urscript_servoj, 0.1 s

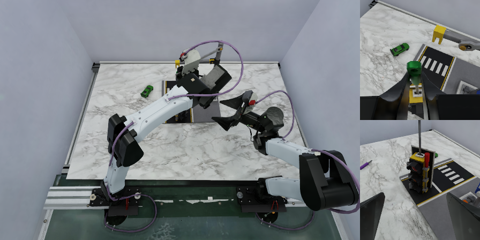R joints 8 75 22 61 -53 5, 303 -123 198, 49 87 8, 87 -49 1, 85. L joints -55 116 120 -61 -75 -58, 391 38 289, 86 47 -22, 48 -88 1, 14. Camera -108 40 840, 49 -1 -87, -1 -100 0
servoj([0.1325, 1.3127, 0.3801, 1.0650, -0.9314, 0.0873]) # right
rq_move(3) # right
servoj([-0.9512, 2.0244, 2.0899, -1.0666, -1.3065, -1.0179]) # left
rq_move(214) # left

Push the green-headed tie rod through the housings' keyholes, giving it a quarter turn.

rq_move(0) # right
servoj([-0.9493, 2.0105, 2.0402, -1.0096, -1.2944, -0.9996]) # left
rq_move(255) # left
